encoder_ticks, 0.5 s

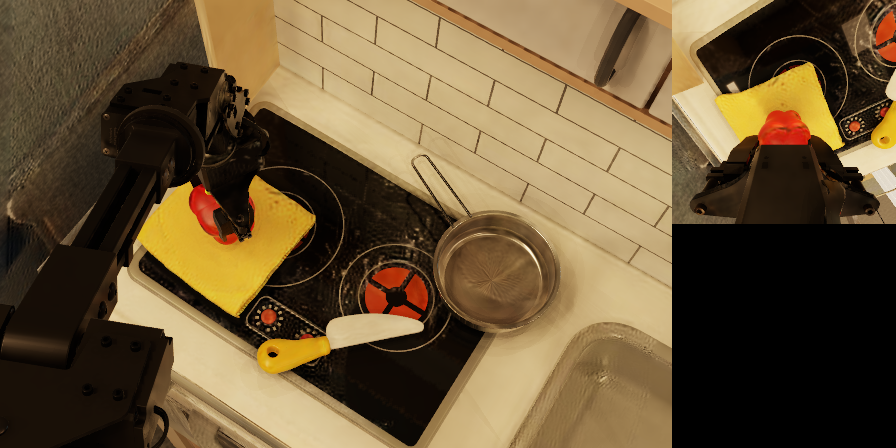R joints 24 22 10 1 55 51, 321 137 61, 0 1 -100, -48 -88 -1, 42. Camera 96 -113 765, 34 22 -92, 54 -84 0
2317,2301,2164,2065,2678,2625,42

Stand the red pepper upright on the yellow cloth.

2322,2302,2164,2065,2677,2624,0
